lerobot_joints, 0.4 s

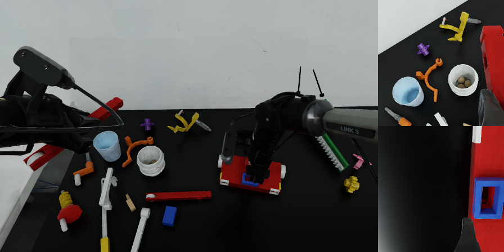R joints 27 114 -77 -3 52 -49, 354 -124 104, 8 0 -100, 97 -24 8, 49. L joints -4 63 -60 -22 48 41, 302 210 353, 65 -33 -68, -56 -81 -15, 18. Camera 20 25 635, 68 3 -73, -1 -100 -4
{"right_j1.pos": 26.9, "right_j2.pos": 114.0, "right_j3.pos": -76.7, "right_j4.pos": -2.6, "right_j5.pos": 52.5, "right_j6.pos": -48.8, "right_grip.pos": 49, "left_j1.pos": -3.6, "left_j2.pos": 62.7, "left_j3.pos": -60.4, "left_j4.pos": -22.0, "left_j5.pos": 48.3, "left_j6.pos": 40.5, "left_grip.pos": 18}

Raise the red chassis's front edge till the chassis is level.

{"right_j1.pos": 27.3, "right_j2.pos": 114.3, "right_j3.pos": -76.6, "right_j4.pos": -3.5, "right_j5.pos": 52.2, "right_j6.pos": -48.2, "right_grip.pos": 49, "left_j1.pos": 0.2, "left_j2.pos": 53.3, "left_j3.pos": -51.6, "left_j4.pos": -14.7, "left_j5.pos": 45.7, "left_j6.pos": 27.4, "left_grip.pos": 0}
